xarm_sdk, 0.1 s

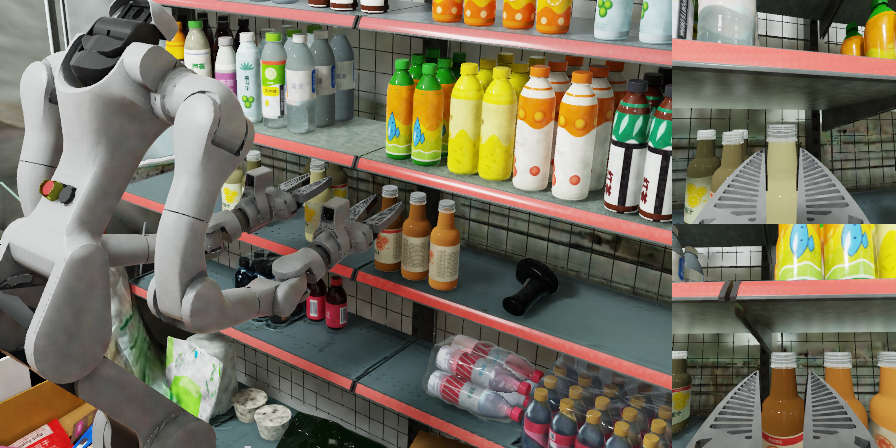R 526 -183 163, 98 2 18, 2 -100 0, 60. L 550 32 171, 97 -15 17, -15 -99 0, 41. Camera -917 -1224 822, 72 59 -37, 64 -77 0
right.set_servo_cartesian([525.7, -182.9, 163.5, -0.9, -79.4, -177.7])
right.set_gripper_position(427)
left.set_servo_cartesian([550.3, 32.3, 170.9, 0.3, -80.3, 170.9])
left.set_gripper_position(287)

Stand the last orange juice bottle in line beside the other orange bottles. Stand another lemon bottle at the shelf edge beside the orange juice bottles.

right.set_servo_cartesian([485.8, -193.4, 158.3, 1.1, -79.9, -179.8])
right.set_gripper_position(434)
left.set_servo_cartesian([550.8, -19.2, 172.5, 0.9, -80.2, 169.0])
left.set_gripper_position(264)
